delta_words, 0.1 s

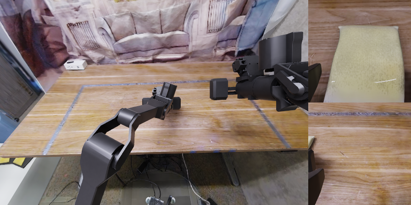R 253 297 347, -3 65 76, 100 -1 4, 86. L 26 513 496, -2 62 79, 100 0 2, 86. Camera 546, -1 72 69, 100 2 0

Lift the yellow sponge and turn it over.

R left 42 down 30 away 41 ccw 1 tipleft 1 L left 20 up 37 near 21 cw 2 close 1
